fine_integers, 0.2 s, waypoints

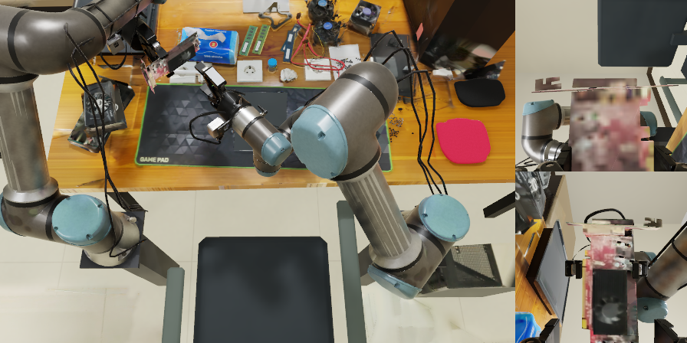R 390 163 243, 75 66 -1, 1 1 100, 88. L 420 251 246, -76 -65 -1, 1 0 -100, 76. Camera -254 5 1121, 38 1 -92, 0 -100 -1
38986,16317,24284,7808,17264,17120,8760,41972,25120,24573,-7893,-17198,17080,7587

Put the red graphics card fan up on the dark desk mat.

38964,16386,24353,7803,17203,17115,8760,42230,24894,24516,-7776,-17161,17200,3602
